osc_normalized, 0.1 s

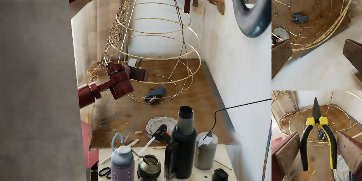R 312 53 227, -24 79 -56, 96 27 -3, 50. L 378 385 404, -1 -2 -100, -3 100 -2, 74. Camera 1057 -1087 1084, -45 69 -57, 84 54 0

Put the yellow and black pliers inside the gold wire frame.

[-0.004, 0.037, 0.002, 0.009, 0.013, -0.005, 0.74, 0.000, 0.000, 0.000, 0.000, 0.000, 0.000, -1.00]
